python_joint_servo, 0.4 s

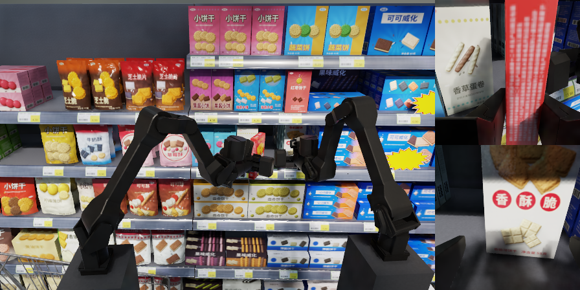R joints 18 127 45 73 20 2, 491 -262 49, 99 -4 -15, -4 -100 2, 85. L joints -57 128 64 54 -24 -5, 370 -77 92, 83 -54 -15, -54 -84 1, 18. Camera -554 105 538, 92 -5 -39, -6 -100 0
right.servo_j([0.319, 2.222, 0.777, 1.277, 0.352, 0.040])
right.gripper.move(0.085)
left.servo_j([-0.991, 2.230, 1.125, 0.943, -0.411, -0.079])
left.gripper.move(0.018)

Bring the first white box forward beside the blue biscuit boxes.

right.servo_j([0.292, 2.228, 0.815, 1.245, 0.327, 0.038])
right.gripper.move(0.086)
left.gripper.move(0.013)
